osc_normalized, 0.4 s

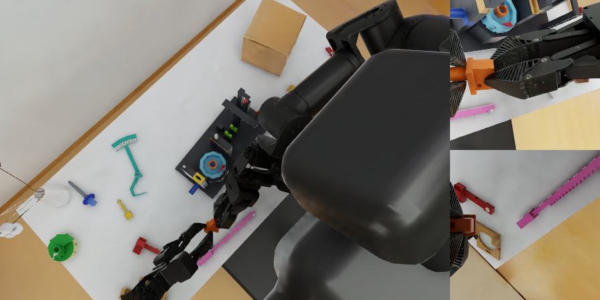R 141 149 190, -10 72 -68, -73 41 55, 16. L 144 184 174, 1 -74 -68, -99 10 -13, 16. Camera 140 119 1049, 14 -14 -98, -70 -71 0

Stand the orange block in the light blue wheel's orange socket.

[-0.005, 0.001, 0.000, -0.002, 0.004, -0.002, 0.90, -0.002, 0.001, -0.002, 0.000, 0.000, 0.000, 0.35]
